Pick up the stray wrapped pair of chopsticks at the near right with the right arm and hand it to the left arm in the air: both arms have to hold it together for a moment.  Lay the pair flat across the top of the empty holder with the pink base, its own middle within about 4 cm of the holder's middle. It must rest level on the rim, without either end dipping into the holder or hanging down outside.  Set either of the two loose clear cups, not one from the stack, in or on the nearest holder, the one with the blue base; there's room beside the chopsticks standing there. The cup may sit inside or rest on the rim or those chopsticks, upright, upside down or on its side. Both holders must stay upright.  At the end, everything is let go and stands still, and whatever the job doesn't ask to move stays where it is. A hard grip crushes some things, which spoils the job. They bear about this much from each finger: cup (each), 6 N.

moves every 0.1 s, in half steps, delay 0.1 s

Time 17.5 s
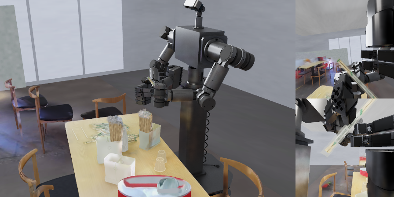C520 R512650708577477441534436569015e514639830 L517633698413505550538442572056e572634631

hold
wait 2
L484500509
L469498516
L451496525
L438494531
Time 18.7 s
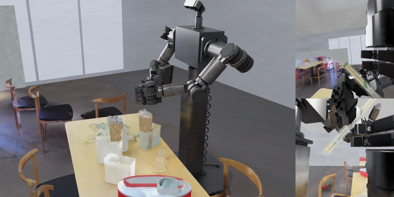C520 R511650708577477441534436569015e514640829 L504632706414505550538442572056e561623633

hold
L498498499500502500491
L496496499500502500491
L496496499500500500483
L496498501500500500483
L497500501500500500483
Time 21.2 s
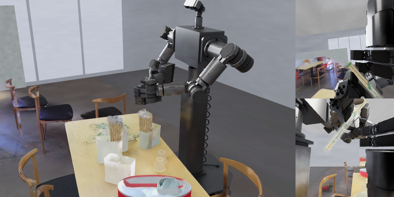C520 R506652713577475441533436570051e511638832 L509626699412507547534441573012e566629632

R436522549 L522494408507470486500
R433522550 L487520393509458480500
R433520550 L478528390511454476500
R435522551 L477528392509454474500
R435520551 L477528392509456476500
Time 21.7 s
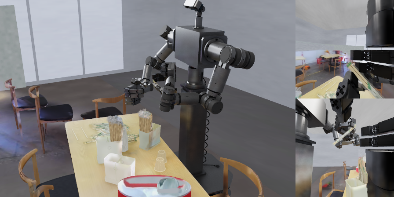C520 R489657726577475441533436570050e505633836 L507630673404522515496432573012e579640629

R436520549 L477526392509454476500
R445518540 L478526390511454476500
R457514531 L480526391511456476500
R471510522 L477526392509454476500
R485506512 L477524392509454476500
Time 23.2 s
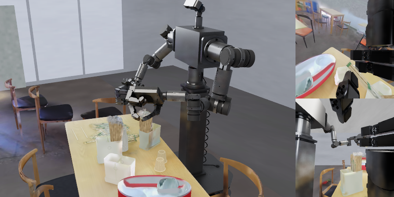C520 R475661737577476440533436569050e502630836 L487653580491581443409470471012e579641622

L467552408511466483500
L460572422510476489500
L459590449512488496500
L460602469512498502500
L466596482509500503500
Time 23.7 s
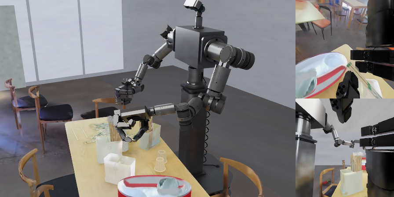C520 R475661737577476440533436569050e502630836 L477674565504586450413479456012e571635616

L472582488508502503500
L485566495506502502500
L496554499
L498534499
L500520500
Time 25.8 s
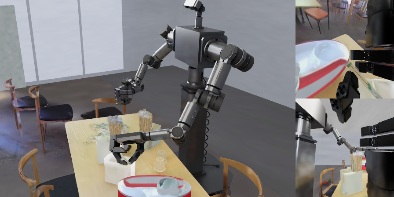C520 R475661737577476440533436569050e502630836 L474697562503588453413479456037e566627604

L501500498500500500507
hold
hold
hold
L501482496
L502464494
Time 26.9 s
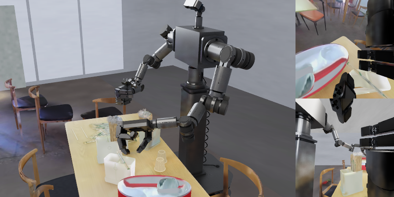C520 R475661737577476440533436569050e502630836 L489683576498589454405483472041e579640614

L582506591499530491500
L582514591501530492500
L582522591501530492500
L570548578499526496500
L559576566499520496500
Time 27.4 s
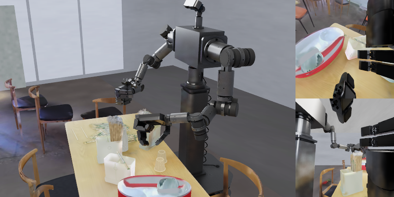C520 R475661737577476440533436569050e502630836 L507689598491589455401488497041e592647620

L546576548501514496500
L532566535503510499500
L522546523503506499500
L513528511
L504512506
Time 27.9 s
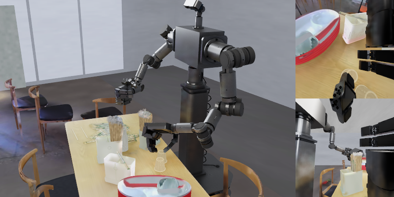C520 R475661737577476440533436569050e502630836 L516704606489589456401490506041e599649624

hold
hold
hold
hold
L503514499500502500531
L504528499500502500531
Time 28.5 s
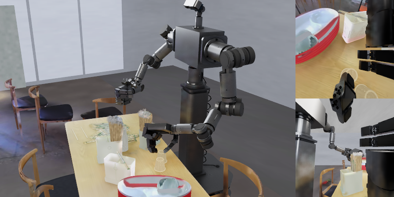C520 R475661737577476440533436569050e502630836 L516706607488589457401490506063e599649624

L504540501500500500508
L504550501
L504538501
L502522501
L500510500
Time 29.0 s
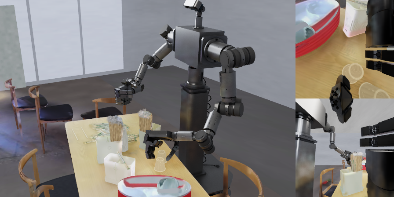C520 R475661737577476440533436569050e502630836 L517716607488589457401490506072e598649622

hold
hold
hold
L494504498500500500495
L489510496500500500495
L492506497500500500493
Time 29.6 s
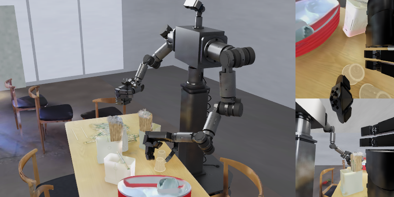C520 R475661737577476440533436569050e502630836 L516717607488589457401490506066e597648622

L498500499500500500493
L500500500500500500493
L500500500500500500493
L499500502500500500493
L500500500500500500493
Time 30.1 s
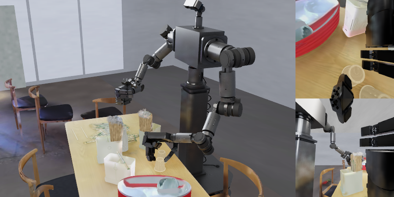C520 R475661737577476440533436569050e502630836 L516717607488589457401490506053e596648621

L500500500500500500493
L500500500500500500493
L500500500500500500495
hold
hold
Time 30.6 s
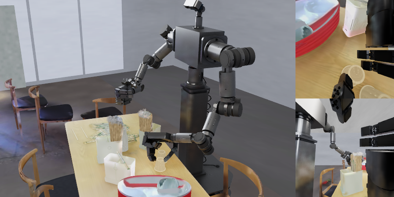C520 R475661737577476440533436569050e502630836 L516717607488589457401490506044e597648622

hold
L500482500
L500464500
L500426500
L500396500
L504390518497508501500
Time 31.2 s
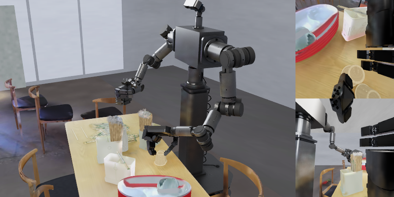C520 R475661737577476440533436569050e502630836 L515698607488590457401490507044e599649623

L512390538497516501500
L523422572497530501500
L533454599497542501500
L537472611500544500500
L537482615500546500500
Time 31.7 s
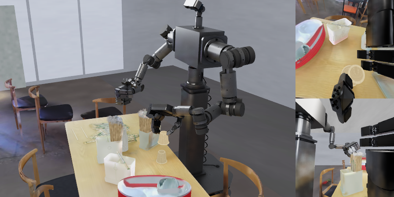C520 R475661737577476440533436569050e502630836 L523682631474589463409490540044e600649626

L530486619500546500500
L521488620500544500500
L503492622502538501500
L488494623502534501500
L470498619500528500500
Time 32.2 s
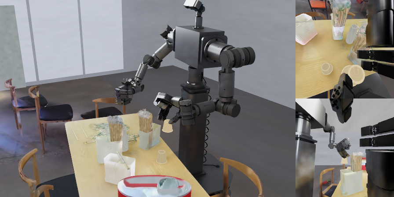C520 R475661737577476440533436569050e502630836 L526681662464590474428490569044e595647632

L456502612499524502500
L461502592502518501500
L469500574502514501500
L480500550500510500500
L487500529500506500500
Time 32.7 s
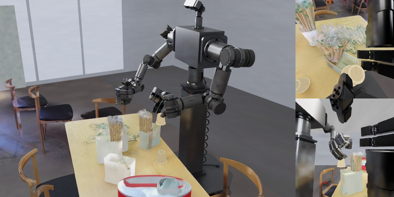C520 R475661737577476440533436569050e502630836 L517681684459589481440490579044e585642639

L493500513
hold
hold
hold
L490502499
L480504495
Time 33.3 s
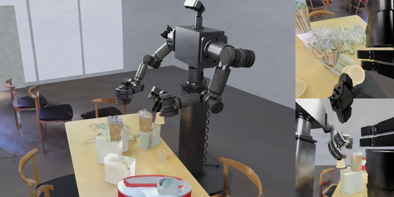C520 R475661737577476440533436569050e502630836 L515682686459589481441490580044e581640639

L467504490500498500500
L457506489500496500500
L469504491
L482502496
L490506499
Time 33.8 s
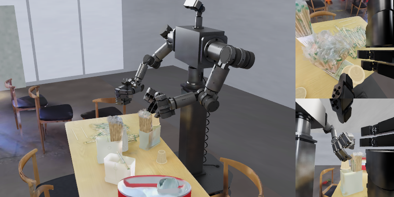C520 R475661737577476440533436569050e502630836 L507683684459589481440490579044e576637638

L496508499
L500518500
L500526500
L503532499
L503538499502498501500e503504486
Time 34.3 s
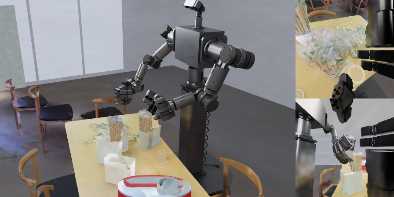C520 R475661737577476440533436569050e502630836 L507690684459589481440489579044e575636636

L503540499504498501500e504504484
L503540499504500501500
L503536499506500502500
L503534499505500504500
L503526499
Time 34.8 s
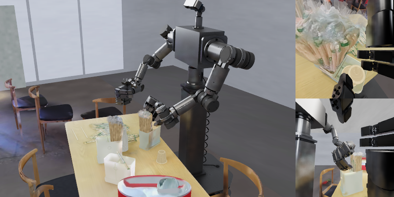C520 R475661737577476440533436569050e502630836 L508700684456588484440484578044e574637634

L502516501
L500506500
hold
hold
hold
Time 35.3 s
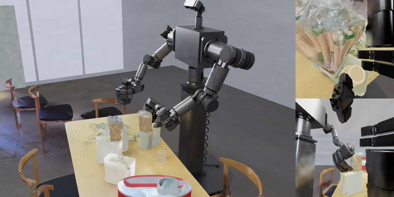C520 R475661737577476440533436569050e502630836 L507700684456588485440484578044e574636634

L501500498500500500517
L500498500500500500517
L503486503500500500506
L506476506
L514456514
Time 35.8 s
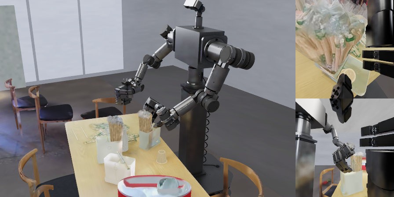C520 R475661737577476440533436569050e502630836 L508696683456588484439484578060e578638635

L523436519
L536436511
L548440502
L547456500
L539466497
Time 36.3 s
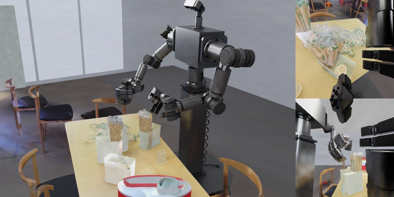C520 R475661737577476440533436569050e502630836 L518681685456588484439484578060e587642638

L525478496
L515488499
L508494501
hold
hold
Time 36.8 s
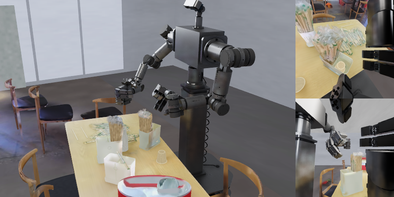C520 R475661737577476440533436569050e502630836 L521678685456588484439484578060e591644639

hold
hold
hold
hold
hold
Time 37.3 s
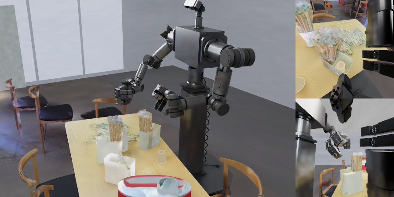C520 R475661737577476440533436569050e502630836 L521678685456588484439484578060e591644639

hold
hold
hold
hold
hold
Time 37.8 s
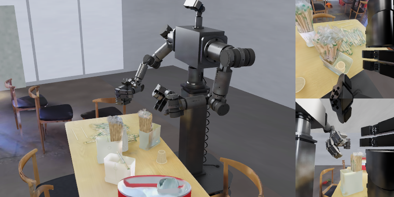C520 R475661737577476440533436569050e502630836 L521678685456588484439484578060e591644639

hold
hold
hold
hold
hold
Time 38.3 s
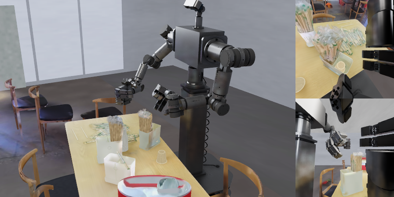C520 R475661737577476440533436569050e502630836 L521678685456588484439484578060e591644639

done
